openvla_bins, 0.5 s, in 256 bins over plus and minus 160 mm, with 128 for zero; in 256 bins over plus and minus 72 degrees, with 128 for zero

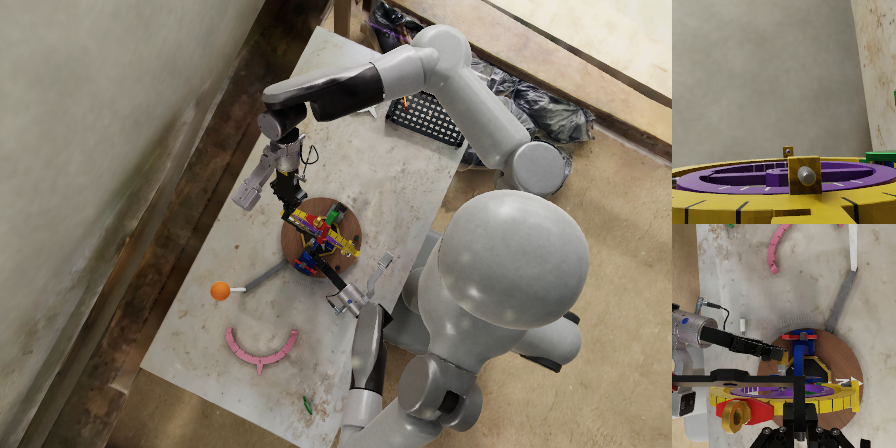R -108 -41 1070, -4 65 76, -81 -47 36, 9. L -70 72 1233, -67 -73 10, -1 15 99, 18. Camera 1434, 0 -13 -99

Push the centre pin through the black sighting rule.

128 128 128 128 128 128 0 130 125 129 129 128 127 0
